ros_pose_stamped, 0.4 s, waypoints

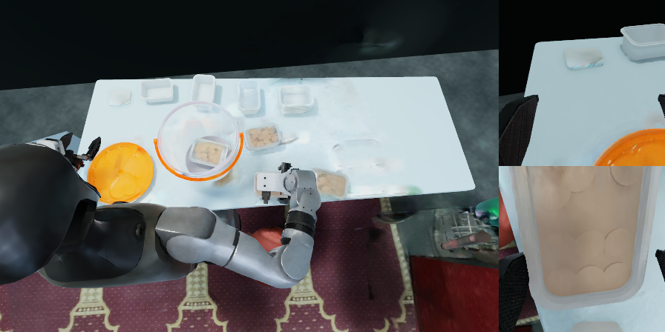R 116 -345 46, 20 14 -97, 97 -14 18, 81. L 295 211 111, 93 -25 -29, -25 -97 3, 82. Camera -17 -239 764, 27 -2 -96, -9 -100 0
right_pose: {position: {x: 0.1160, y: -0.3451, z: 0.0461}, orientation: {x: 0.744, y: 0.656, z: 0.124, w: 0.013}}
right_gripper: {position: 0.0810}
left_pose: {position: {x: 0.2946, y: 0.2111, z: 0.1114}, orientation: {x: 0.797, y: -0.094, z: 0.590, w: 0.085}}
left_gripper: {position: 0.0822}

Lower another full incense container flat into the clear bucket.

right_pose: {position: {x: 0.1122, y: -0.3427, z: 0.0321}, orientation: {x: 0.750, y: 0.656, z: 0.073, w: -0.044}}
right_gripper: {position: 0.0822}
left_pose: {position: {x: 0.2946, y: 0.2113, z: 0.1115}, orientation: {x: 0.797, y: -0.094, z: 0.590, w: 0.085}}
